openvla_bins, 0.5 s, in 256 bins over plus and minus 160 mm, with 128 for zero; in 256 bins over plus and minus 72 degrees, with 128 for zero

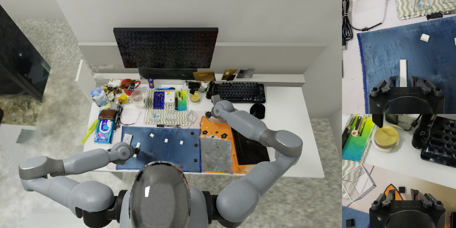R 243 7 1448, -7 10 99, 97 -22 9, 35. L -210 208 1369, 9 9 99, 97 22 -11, 34. Camera 1357, -1 -42 -91

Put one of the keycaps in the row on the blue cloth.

128 128 128 128 128 128 85 128 134 141 128 128 128 79
